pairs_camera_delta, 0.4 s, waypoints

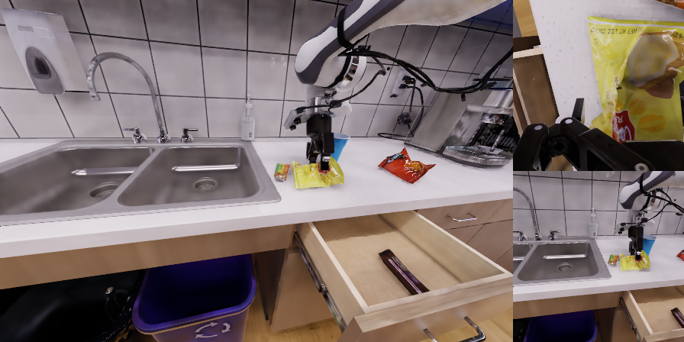R 190 1 502, -3 100 -4, -3 4 100, 86. Camera 441, 5 -89 -46

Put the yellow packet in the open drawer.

position x=+0 y=+13 z=-56 rotation rx=-10.6 ry=-0.2 rz=+0.0 grip=-13
